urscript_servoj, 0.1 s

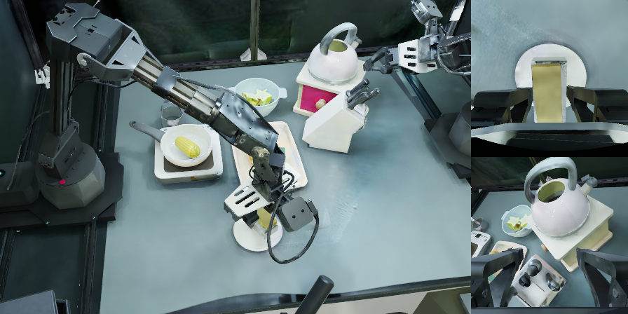R joints 14 -39 58 -61 61 121, 104 -218 197, 65 50 -57, 34 -86 -37, 62. L joints -23 19 11 0 60 36, -157 90 49, 0 0 -100, -50 87 0, 36. Camera -663 212 786, 67 -10 -73, -14 -99 0
servoj([0.2389, -0.6850, 1.0042, -1.0593, 1.0561, 2.1105]) # right
rq_move(0) # right
servoj([-0.4013, 0.3358, 0.1845, -0.0075, 1.0458, 0.6332]) # left
rq_move(107) # left

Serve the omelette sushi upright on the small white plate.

servoj([-0.4021, 0.3409, 0.1962, -0.0073, 1.0301, 0.6340]) # left
rq_move(255) # left
